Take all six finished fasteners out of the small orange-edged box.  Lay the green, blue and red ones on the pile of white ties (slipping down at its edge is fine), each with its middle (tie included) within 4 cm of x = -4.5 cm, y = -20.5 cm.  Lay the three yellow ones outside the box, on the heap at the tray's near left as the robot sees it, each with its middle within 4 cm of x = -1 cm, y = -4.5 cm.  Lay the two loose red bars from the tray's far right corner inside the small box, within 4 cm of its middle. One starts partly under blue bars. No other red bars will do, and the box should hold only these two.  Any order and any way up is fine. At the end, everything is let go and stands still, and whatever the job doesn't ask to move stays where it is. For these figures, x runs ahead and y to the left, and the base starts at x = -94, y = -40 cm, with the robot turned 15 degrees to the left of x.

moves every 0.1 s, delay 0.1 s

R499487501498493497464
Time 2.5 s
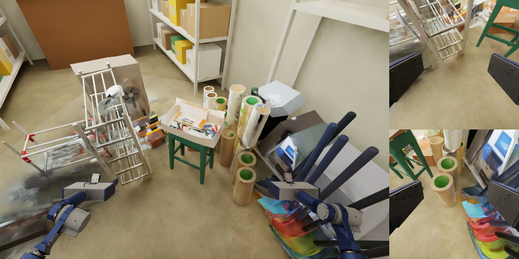C543 R592685365501566575600500499087e594637235 L398688365500567574600502498086e392637236 E500543

R496473503496487495464 L500498501
R497467504495485494486 L500498501
R498468503495484494500
R498468503495484494500
R498468502495485494500
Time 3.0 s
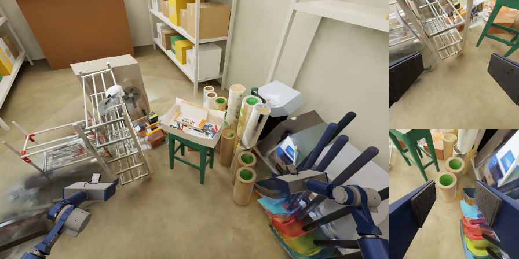C543 R591671365489573567596491526051e609633244 L399688365501567574600502498086e392637236 E500543

R498468503495485494500
R498468503495485494500
R499480503498491497500
R500493502
hold
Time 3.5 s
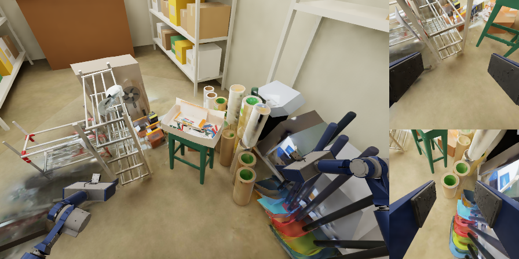C543 R590659366483578560589486544051e619626255 L399688365501567574600502498086e392637236 E500543

R499499501
R499499501
R499498501
R499498501
R499499501
R499499501
R499498501
R499498501
R499499502
R499499502
R499498501
R499498501
hold
R499498501
R499498501
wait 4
B505502502
B509504505
B514506507
B517507507
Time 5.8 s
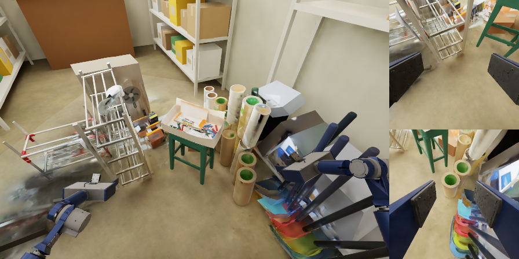C543 R590660366483578560589486544051e619626256 L398688365500567574600502498086e391637236 E500543

B518508508
B518508508
B518508509
B518508509
B518508509
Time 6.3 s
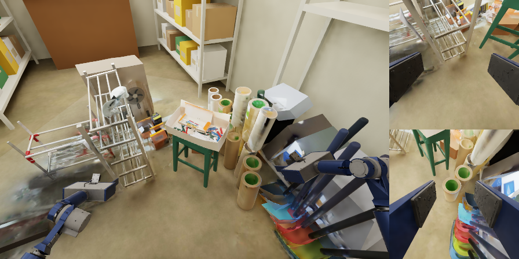C543 R597660368482578560588486545051e628626257 L406688365500567574600502499086e400637236 E500543

B518508509
B518508508
B518508508
B518508508
B518508508
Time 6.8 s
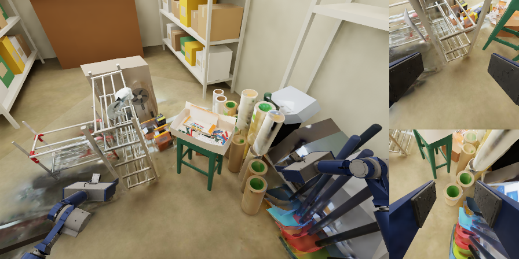C543 R598660369482578560588486545051e628627258 L406688366500567574600502499086e401638237 E500543

B518508509
B518508509
B518508509
B518508509
B518508508
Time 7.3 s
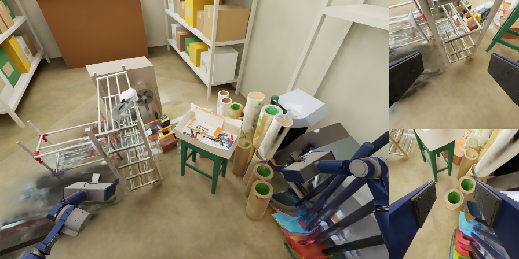C542 R594658370482578560588486545051e625624260 L403686367500567574600502499086e397635238 E500543

B518508508
B518508508
B518508508
B518508509
B518508509
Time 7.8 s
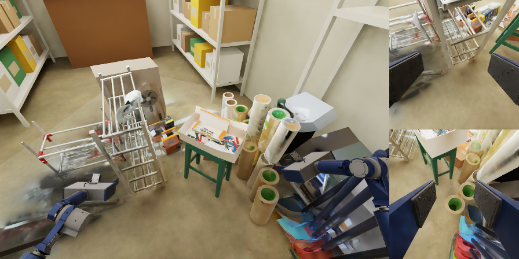C543 R594658369482578560589486544051e624625259 L402687368500567574600502498086e396636239 E500543

B518508509
B518508509
B518508508
B518508508
B518508508
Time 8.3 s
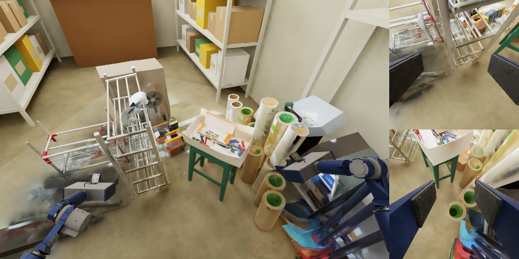C543 R593661371481578560588486546051e625628260 L402690366499567574600502500086e398639237 E500543

B517508508
B517508509
B518508509
B518508509
B518508509
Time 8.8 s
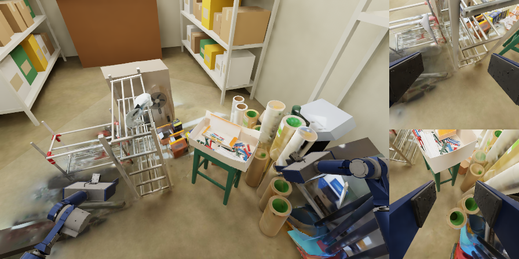C543 R594663372482578560588486545051e626630261 L403692368499567574600502499086e398641239 E500543

B518508508
B518508509
B518508508
B518508508
B518508509
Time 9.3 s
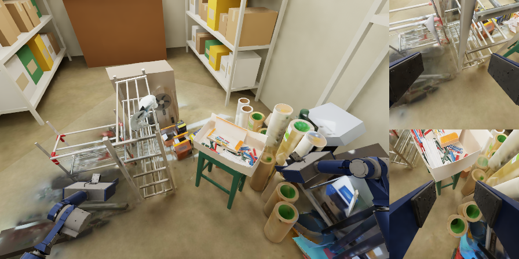C543 R594659367482578560588486544051e624626256 L403688366500567574600502498086e397637236 E500543

B518508509
B518507509
B518507509
B518507508
B518508508
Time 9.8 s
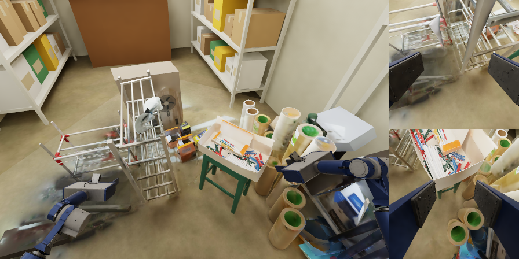C543 R593660368482578560588486545051e623627258 L401689366500567574600502499086e396638237 E500543

B518508508
B518508508
B518508509
B518508509
B518508509
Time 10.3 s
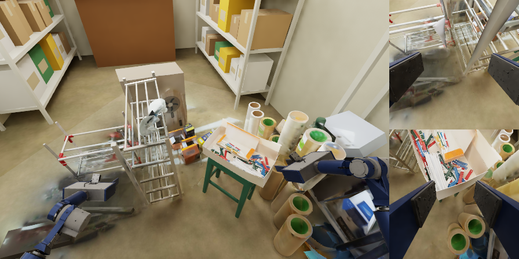C543 R595661367482578560588486545051e626628256 L404690365500567574600502498086e398639236 E500543

B518508509
B518508509
B518508508
B518508508
B518508509
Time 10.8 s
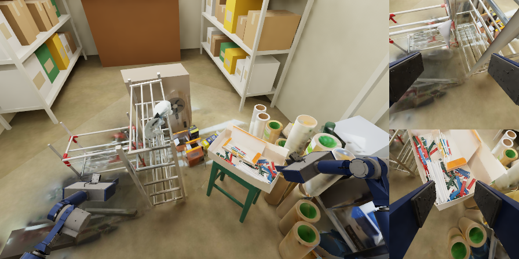C543 R595658370482578560588486546051e626625259 L404687366499567574600502500086e399636236 E500543

B518508509
B518508509
B518507508
B518507508
B518507508
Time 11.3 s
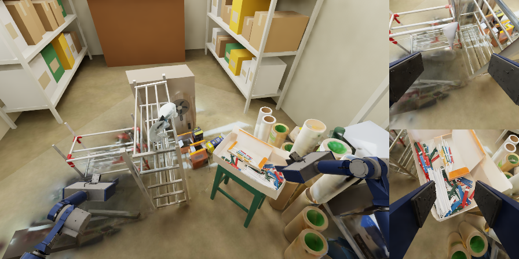C542 R593660371482578560588486546051e625627261 L402689367499567574600502500086e397638238 E500543

B518508509
B519508509
B519508509
B519508509
B518508508
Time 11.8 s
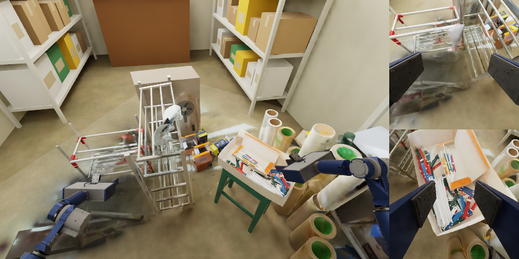C542 R593658370483578560589486544051e622625259 L401686370501567574600502498086e394635240 E500543

B518508508
B518508508
B518507508
B518507509
B518507509
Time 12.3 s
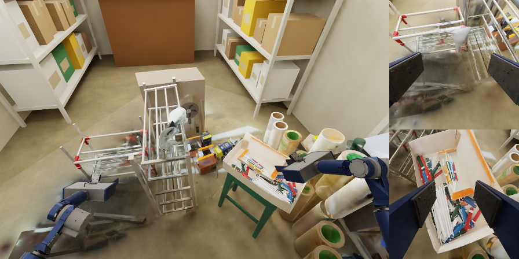C543 R594660368482578560588486544051e624627258 L403689367500567574600502498086e397638237 E500543

B518508509
B518508509
B518508509
B518508508
B518508508
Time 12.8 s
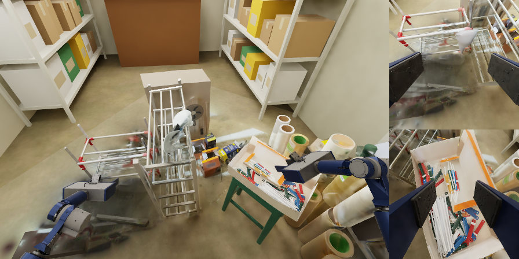C543 R596659368482578560588486545051e627626258 L405688365500567574600502499086e399637236 E500543

B518508508
B518507509
B518507509
B514505506
B509504504
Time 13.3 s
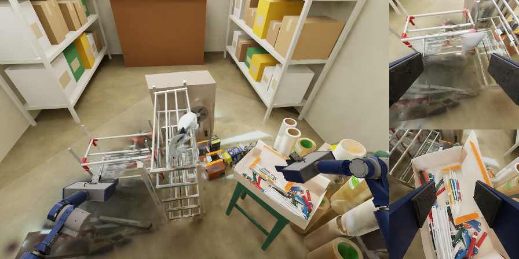C543 R593658369482578560588486545051e624625259 L402687366499567574600502500086e397636236 E500543

B505502502
hold
hold
hold
R498520510502501501472
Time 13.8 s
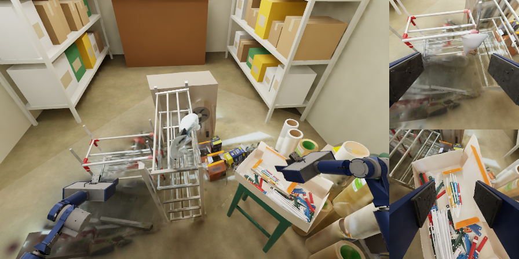C543 R595663363483578560589486544051e624630252 L404692362500567574600502498086e397641233 E500543

R495539519504502501472
R494546521504502502491
R494544522504501502500
R495543520504502502500
R495541519504502502500
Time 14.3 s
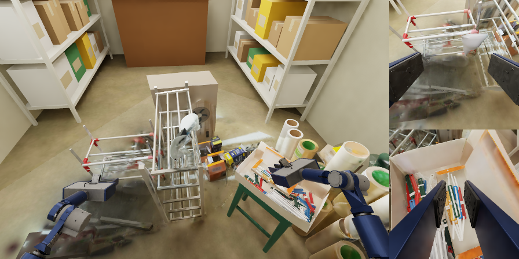C543 R593683373482573565590485541023e617633251 L404692362500567574600502498086e397641233 E500543

R497527511
R498515503
R499508501
R500506500
R500502500
